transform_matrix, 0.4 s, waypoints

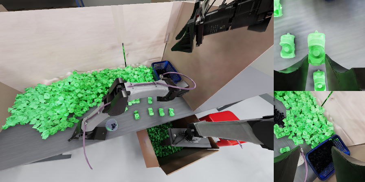R 287 -153 437, 52 75 -39, 84 -39 38, 60. L 244 -163 67, 62 -1 -79, 1 -100 2, 31. Camera -75 -1 569, 61 3 -79, 3 -100 -2
right matrix: -0.132 0.841 0.524 0.287 0.530 -0.387 0.755 -0.153 0.837 0.378 -0.395 0.437; gripper: 0.060
left matrix: 0.785 0.007 0.619 0.244 0.018 -1.000 -0.012 -0.163 0.619 0.021 -0.785 0.067; gripper: 0.031

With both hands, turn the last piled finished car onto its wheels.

right matrix: -0.128 0.840 0.527 0.284 0.511 -0.400 0.761 -0.152 0.850 0.367 -0.378 0.443
left matrix: 0.787 -0.004 0.617 0.237 -0.012 -1.000 0.008 -0.163 0.616 -0.014 -0.787 0.040; gripper: 0.000
